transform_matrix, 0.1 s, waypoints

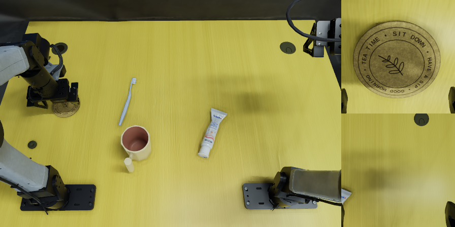R 277 -355 309, 49 1 -87, 0 -100 -1, 98. L 282 344 40, 1 1 -100, 12 -99 0, 97. Camera -80 0 720, 43 -1 -90, -1 -100 0
right matrix: 0.873 -0.004 0.487 0.277 -0.009 -1.000 0.006 -0.355 0.487 -0.010 -0.873 0.309; gripper: 0.098
left matrix: 0.993 0.116 0.012 0.282 0.116 -0.993 0.006 0.344 0.012 -0.004 -1.000 0.040; gripper: 0.097

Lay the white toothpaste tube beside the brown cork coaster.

right matrix: 0.873 -0.005 0.488 0.277 -0.009 -1.000 0.006 -0.355 0.487 -0.010 -0.873 0.309
left matrix: 0.990 0.119 0.079 0.298 0.119 -0.993 0.010 0.346 0.080 -0.001 -0.997 0.090; gripper: 0.098
